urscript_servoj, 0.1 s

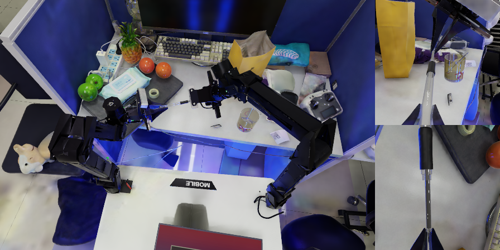R joints 39 95 84 -43 -9 -73, 327 -11 188, 32 47 -82, 83 29 48, 2. L joints -2 83 18 67 68 1, 276 136 178, 34 -94 1, -94 -34 1, 8. Camera -176 14 894, 47 3 -88, 9 -100 1
servoj([0.6891, 1.6616, 1.4608, -0.7562, -0.1591, -1.2724]) # right
rq_move(249) # right
servoj([-0.0323, 1.4535, 0.3068, 1.1647, 1.1926, 0.0107]) # left
rq_move(231) # left

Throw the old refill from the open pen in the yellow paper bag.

servoj([0.5930, 1.6238, 1.4211, -0.7748, -0.2153, -1.3622]) # right
rq_move(255) # right
servoj([-0.0323, 1.4535, 0.3068, 1.1649, 1.1913, 0.0107]) # left
rq_move(255) # left
